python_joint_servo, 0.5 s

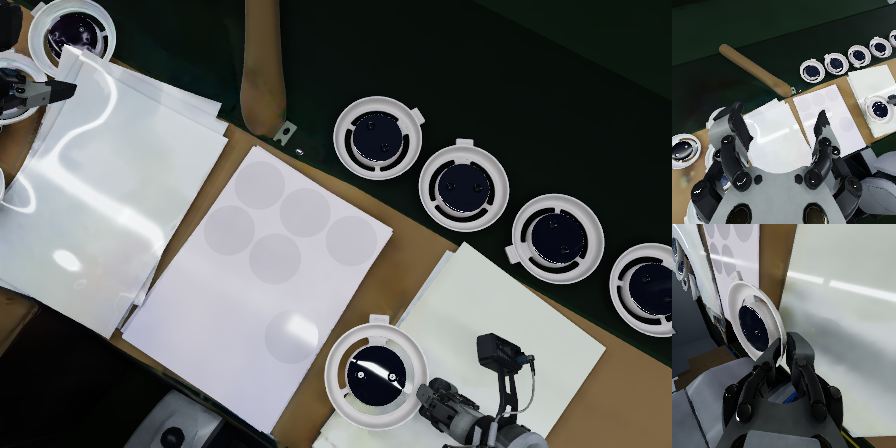R joints -99 -58 78 -112 -24 5 67, 257 -116 81, 11 67 -74, 15 -74 -65, 6. L joints 103 -57 -144 -122 11 -31 -79, 347 435 384, 75 -33 -57, -36 -93 5, 89. Camera 233 14 954, 19 11 -98, 50 -86 0
right.servo_j([-1.730, -1.008, 1.367, -1.950, -0.422, 0.094, 1.162])
right.gripper.move(0.006)
left.servo_j([1.803, -0.996, -2.519, -2.136, 0.196, -0.535, -1.385])
left.gripper.move(0.089)

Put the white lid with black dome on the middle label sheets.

right.servo_j([-1.610, -1.120, 1.167, -1.943, -0.544, 0.177, 1.185])
right.gripper.move(0.000)
left.servo_j([2.070, -1.107, -2.514, -2.241, 0.208, -0.472, -1.246])
left.gripper.move(0.030)
